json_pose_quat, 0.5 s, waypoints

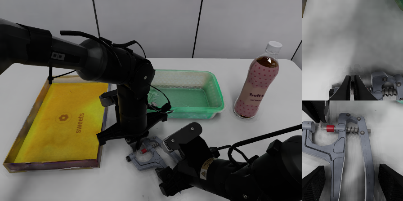R 258 -51 17, 55 42 -72, 60 -80 0, 67. L 307 40 21, -2 1 -100, 47 -88 -2, 3. Camera 15 2 445, 73 0 -68, 1 -100 1
{"right": {"position": [0.258, -0.051, 0.017], "rotation": [0.119, -0.880, -0.293, -0.354], "gripper": 0.067}, "left": {"position": [0.307, 0.040, 0.021], "rotation": [0.009, -0.970, -0.241, 0.006], "gripper": 0.003}}

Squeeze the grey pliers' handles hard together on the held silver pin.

{"right": {"position": [0.256, -0.052, 0.036], "rotation": [0.118, -0.880, -0.296, -0.352], "gripper": 0.068}, "left": {"position": [0.324, 0.036, 0.073], "rotation": [-0.024, -0.970, -0.241, -0.025], "gripper": 0.000}}
